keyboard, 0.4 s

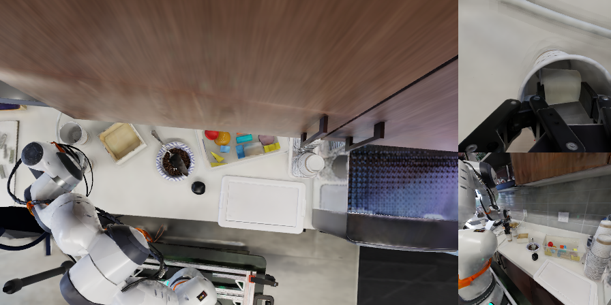R -549 1465 124, 1 100 -1, -57 2 82, 39. Camera 1560, 1 99 11, 100 -1 0

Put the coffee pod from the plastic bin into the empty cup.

> f1 s1 x39
